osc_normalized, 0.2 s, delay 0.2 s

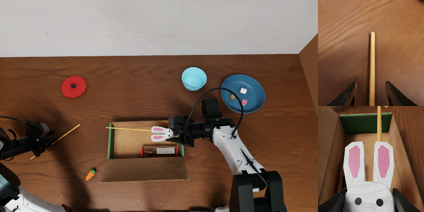R 303 -84 128, 7 83 -55, 100 -8 0, 43. L 327 391 49, 48 -61 -63, -77 -63 3, 29. Camera 78 -32 896, 41 -2 -91, -2 -100 1

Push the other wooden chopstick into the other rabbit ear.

[0.000, 0.000, 0.000, 0.000, 0.000, 0.000, 1.00, 0.005, -0.005, -0.032, 0.004, -0.004, -0.003, 0.34]
